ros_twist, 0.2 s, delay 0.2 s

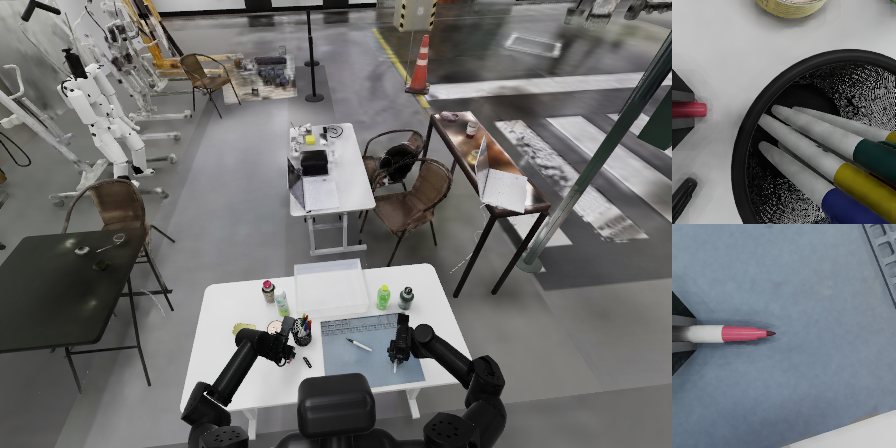R 417 -259 17, 0 0 -100, -28 -96 0, 11. L 458 188 19, 22 -15 -96, -34 -94 7, 12. Camera -85 -9 1349, 70 -2 -71, -4 -100 -2

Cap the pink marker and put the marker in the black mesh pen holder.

right_twist: {linear: {x: -0.002, y: 0.005, z: 0.021}, angular: {x: 0.00, y: 0.00, z: 0.00}}
right_gripper: {position: 0.000}
left_twist: {linear: {x: -0.008, y: 0.000, z: 0.020}, angular: {x: 0.00, y: 0.04, z: -0.01}}
left_gripper: {position: 0.000}
